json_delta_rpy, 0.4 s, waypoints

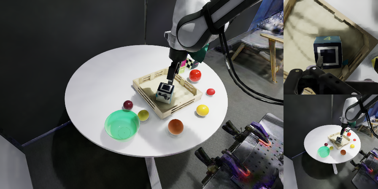R 561 36 183, 0 0 -100, -45 89 0, 88. Camera 217 494 622, 56 -44 -70, -61 -79 1

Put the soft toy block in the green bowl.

{"arm": {"position": {"x": 45.4, "y": -17.0, "z": -60.8}, "rotation": {"roll": 0.1, "pitch": 0.2, "yaw": 4.5}}}
